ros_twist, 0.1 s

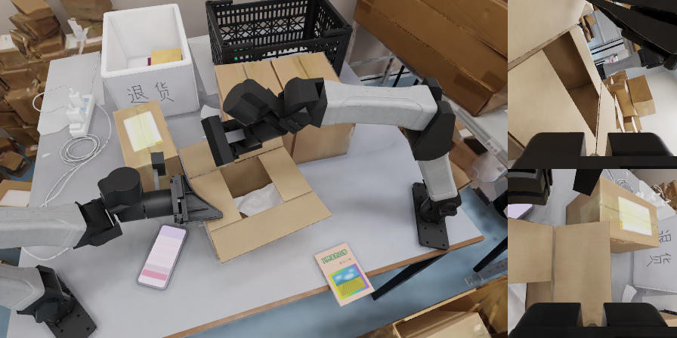R 221 10 223, 45 54 -71, 79 12 60, 0. L 56 88 183, 0 -99 -17, -35 -16 92, 0. Camera -248 83 766, 56 -14 -81, -25 -97 0

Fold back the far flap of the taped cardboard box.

right_twist: {linear: {x: 0.000, y: 0.000, z: 0.000}, angular: {x: 0.00, y: 0.00, z: 0.00}}
right_gripper: {position: 0.000}
left_twist: {linear: {x: 0.000, y: 0.000, z: 0.000}, angular: {x: -0.06, y: -0.02, z: -0.03}}
left_gripper: {position: 0.000}
